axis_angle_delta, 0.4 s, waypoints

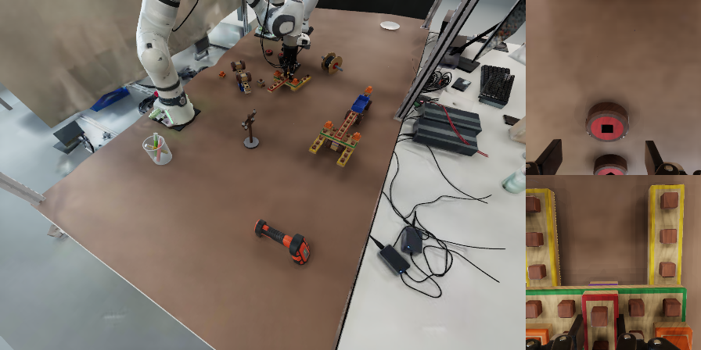R 360 -9 59, -1 -3 -100, 98 -21 0, 31. L 212 256 69, -41 0 -91, -1 -100 0, 75. Camera 821 -1087 765, -29 48 -83, 87 49 -2

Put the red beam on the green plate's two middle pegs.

right position: 0.1 0.0 -1.0; rotation: -0.84 -0.02 -0.54 0.1; gripper: 0.5
left position: 0.0 0.0 0.0; gripper: 7.4
